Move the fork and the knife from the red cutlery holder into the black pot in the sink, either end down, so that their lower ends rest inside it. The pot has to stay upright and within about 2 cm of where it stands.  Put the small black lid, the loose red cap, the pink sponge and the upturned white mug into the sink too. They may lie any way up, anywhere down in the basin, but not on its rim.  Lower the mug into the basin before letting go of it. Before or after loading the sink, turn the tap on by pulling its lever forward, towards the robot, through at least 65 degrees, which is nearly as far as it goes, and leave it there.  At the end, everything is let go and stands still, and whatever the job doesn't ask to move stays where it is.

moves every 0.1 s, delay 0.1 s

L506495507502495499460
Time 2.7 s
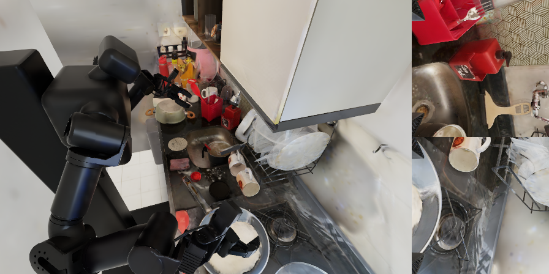C542 R535659320564558550562498422103e411636295 L480660506582557500499502400103e369653462

L513491514503490497460
L520484517504487495460
L523483520505484495468
L525480519506484494483
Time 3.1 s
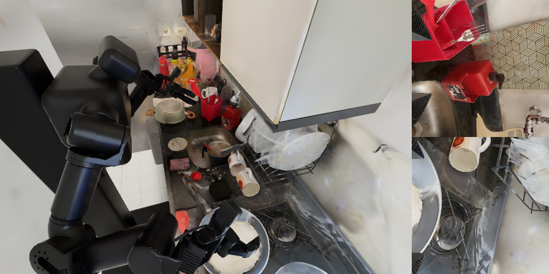C542 R535659320564558550562498422103e411636295 L483658512582555514513506401066e374655461

L526481518505484493492e531506494
L527487518503484494500e535505491
L527493519502483495500
L531500515499483495500
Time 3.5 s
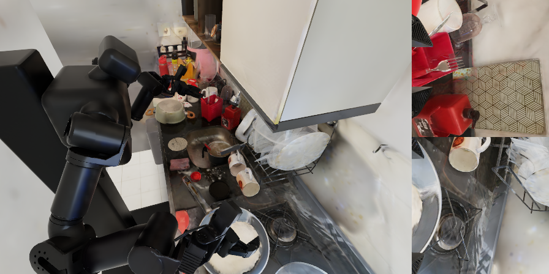C542 R535659320564558550562498422103e411636295 L494651524578546543542513410051e388658458

L531506512497485495500
L518504509498491497500
L513507507497493498500
L514509507497492498500
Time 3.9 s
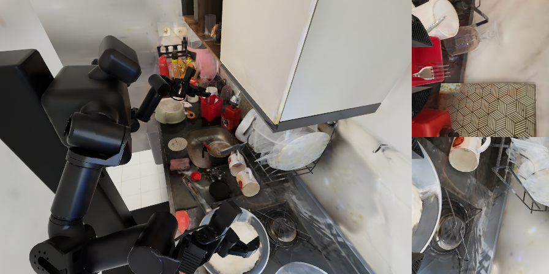C542 R535659320564558550562498422103e411636295 L503653528571544556559508420051e397658456

L514510506497493499500
L512508504497495499500
L507504502
L506503502499498499500
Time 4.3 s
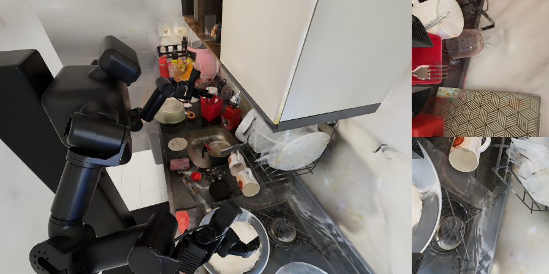C542 R535659320564558550562498422103e411636295 L507657531566545560566504425051e401658457

L506504502499497499500e500500508
L506505501498498499500e499500509
L504504503499498500500
L504504502
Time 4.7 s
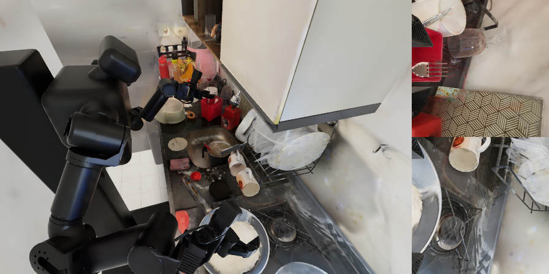C542 R535659320564558550562498422103e411636295 L509659531564545562568502427051e401658459

L505503501499498499500
L505504501e499499510
L505502500499499499500e496499515
L501501503
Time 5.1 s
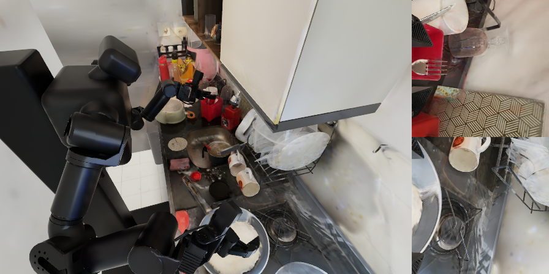C542 R535659320564558550562498422103e411636295 L511660532563545563570500429051e402658460

hold
hold
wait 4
L505504503500502501500
L511508507500504501500
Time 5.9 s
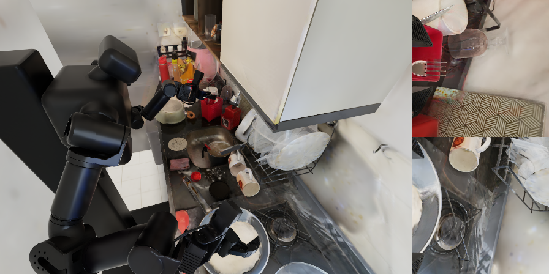C542 R535659320564558550562498422103e411636295 L512661532563546562570500429051e401657463

L512507510
L511505511e498496523
L511505510e498495525
L509505513
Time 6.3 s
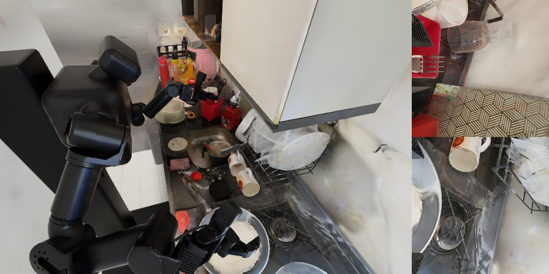C542 R535659320564558550562498422103e411636295 L516664534565546560568499427051e401657468

L510505510
L511504508
L507501506500500499460e500496515
L503498502500500499460e496496515
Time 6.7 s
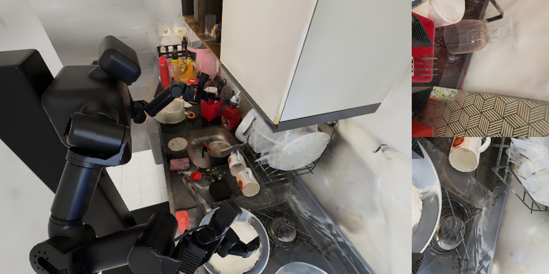C542 R535659320564558550562498422103e411636295 L520667539565546560568500427046e402655474

L499498503501500501460
L500501500500500501476
L499487501501501498476
L498474501503502496476e491497512
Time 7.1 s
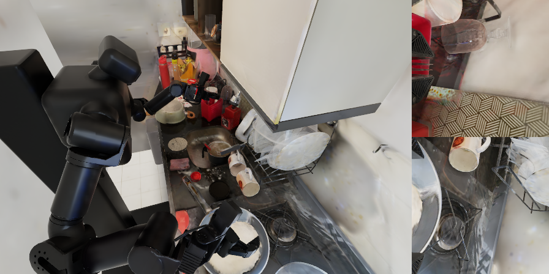C542 R535659320564558550562498422103e411636295 L520666539565546560568500427025e401654478

L497458502504503494490e490495515
L495452503505503494490
L495448502506502493490
L495449499505502493490
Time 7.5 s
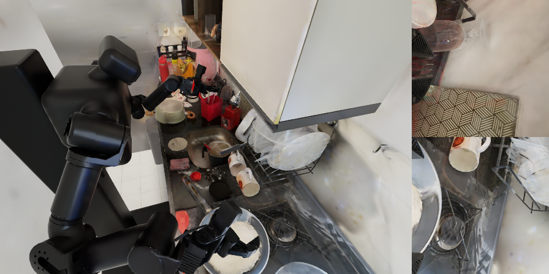C542 R535659320564558550562498422103e411636295 L519650540571537560565499424025e399653482

L495450496504503494490
L495449497505502494490
L497457498504501494490
L498467497503501495490
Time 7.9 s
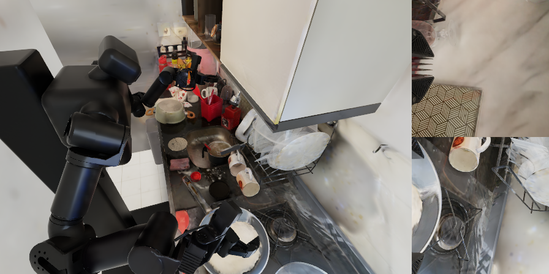C542 R535659320564558550562498422103e411636295 L517632538576528559562498421025e399652484

L498482499502500498490
L499492501
L500496501
L500496500
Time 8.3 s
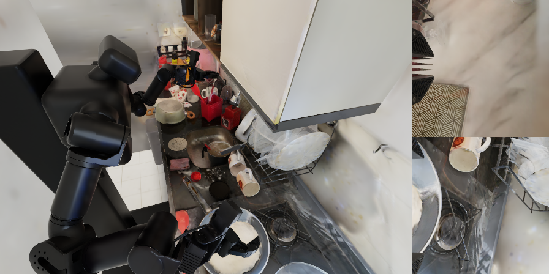C542 R535659320564558550562498422103e411636295 L517626537577525559561498421025e400651485

L500497500
L500497500
L500498500
hold
hold
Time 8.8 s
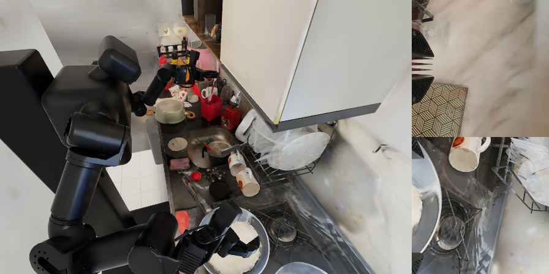C542 R535659320564558550562498422103e411636295 L517626537577525559562498421025e400652485

hold
L498502488500502500490
L496504475499504500490
L495509467499505501490
L495511465499506501490
L495512464498506501490
